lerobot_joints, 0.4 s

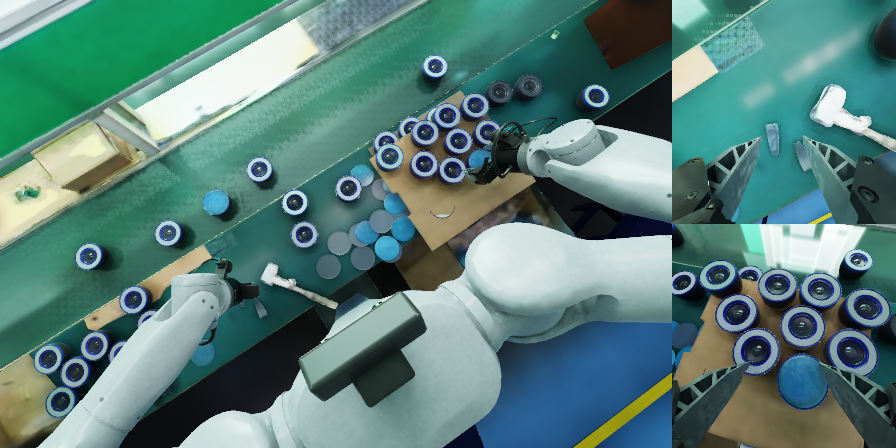R joints -36 36 -14 -119 69 13 16, 182 -457 125, 43 11 -90, 22 -98 -1, 82. L joints 30 -17 9 -128 -112 49 48, 235 208 59, 4 -4 -100, -51 -86 1, 48. Camera 123 -13 908, 14 -9 -99, -55 -84 -1
{"right_j1.pos": -35.8, "right_j2.pos": 35.9, "right_j3.pos": -14.3, "right_j4.pos": -118.8, "right_j5.pos": 68.8, "right_j6.pos": 12.8, "right_j7.pos": 15.9, "right_grip.pos": 99, "left_j1.pos": 29.8, "left_j2.pos": -17.0, "left_j3.pos": 8.7, "left_j4.pos": -128.1, "left_j5.pos": -112.3, "left_j6.pos": 49.5, "left_j7.pos": 47.6, "left_grip.pos": 58}

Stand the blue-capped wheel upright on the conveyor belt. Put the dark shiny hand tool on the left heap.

{"right_j1.pos": -36.1, "right_j2.pos": 37.0, "right_j3.pos": -17.7, "right_j4.pos": -114.6, "right_j5.pos": 66.0, "right_j6.pos": 5.9, "right_j7.pos": 19.7, "right_grip.pos": 100, "left_j1.pos": 26.0, "left_j2.pos": -17.2, "left_j3.pos": 14.7, "left_j4.pos": -125.6, "left_j5.pos": -112.0, "left_j6.pos": 48.3, "left_j7.pos": 46.1, "left_grip.pos": 56}
